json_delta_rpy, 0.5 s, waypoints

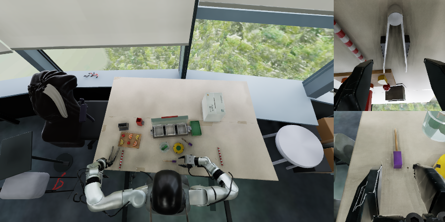R 174 -73 39, 0 88 -47, 100 -1 -2, 37. L 168 395 50, 40 -8 -91, 21 98 0, 58. Camera 62 0 1050, 43 2 -90, 3 -100 -1

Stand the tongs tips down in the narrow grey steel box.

{"right": {"grip": 0.44}, "left": {"position": {"x": 20.4, "y": -7.0, "z": -35.5}, "rotation": {"roll": 0.2, "pitch": -0.1, "yaw": 1.3}}}
